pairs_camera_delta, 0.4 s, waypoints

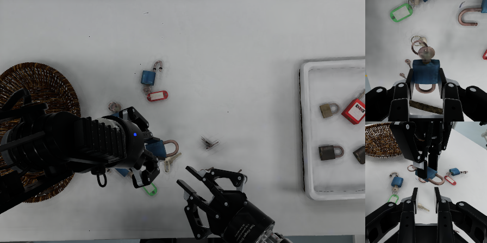R 10 104 558, -69 -51 52, 56 -82 -6, 27. L -52 55 584, 36 17 92, -24 -93 27, 35. Camera 703, -2 -12 -99

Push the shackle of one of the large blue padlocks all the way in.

R: position x=-3 y=-4 z=-7 rotation rx=-0.4 ry=+0.8 rz=-0.2 grip=+20 | L: position x=+1 y=+0 z=-1 rotation rx=-18.0 ry=-8.2 rz=-47.0 grip=-35
